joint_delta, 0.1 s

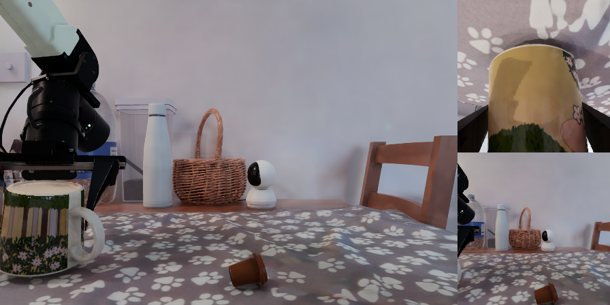R joints -12 125 91 -85 19 -33, 274 -116 59, -52 -22 -83, 42 -91 -3, 77. Camera -51 -313 131, 100 0 0, 0 -100 -1

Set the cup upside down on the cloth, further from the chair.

R499505494499524507459
